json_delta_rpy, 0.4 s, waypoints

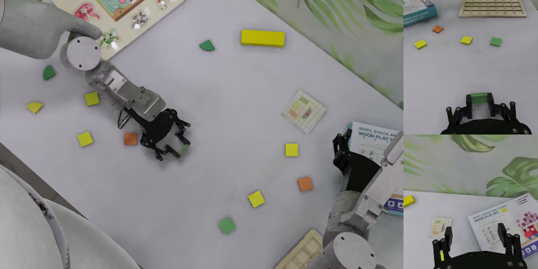R 462 -205 193, 80 16 -57, 17 -98 -3, 71. L 289 66 37, 1 -86 -51, -100 -3 3, 24. Camera 166 -95 1004, 17 14 -98, 63 -77 0

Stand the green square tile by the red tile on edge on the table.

{"left": {"position": {"x": -1.4, "y": -4.6, "z": -6.4}, "rotation": {"roll": -8.6, "pitch": -1.9, "yaw": -1.6}, "grip": 0.23}}
